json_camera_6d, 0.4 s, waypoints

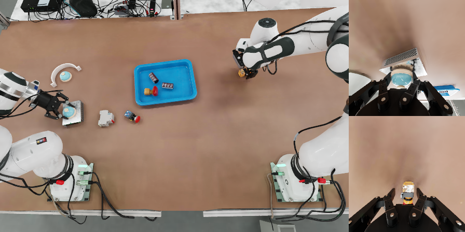R 396 -243 1167, 6 39 92, -33 -86 39, 70. L -553 -18 1101, 62 45 64, 27 -89 37, 67. Camera 1029, -6 -38 -92
{"right": {"position": [0.396, -0.243, 1.167], "rotation": [-0.942, 0.326, -0.081, -0.331, -0.861, 0.387], "gripper": 0.070}, "left": {"position": [-0.553, -0.018, 1.101], "rotation": [-0.737, 0.056, 0.674, 0.268, -0.891, 0.367], "gripper": 0.067}}

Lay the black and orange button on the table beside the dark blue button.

{"right": {"position": [0.395, -0.245, 1.173], "rotation": [-0.942, 0.327, -0.077, -0.331, -0.862, 0.384], "gripper": 0.026}, "left": {"position": [-0.548, -0.023, 1.102], "rotation": [-0.736, 0.065, 0.674, 0.248, -0.901, 0.357], "gripper": 0.026}}
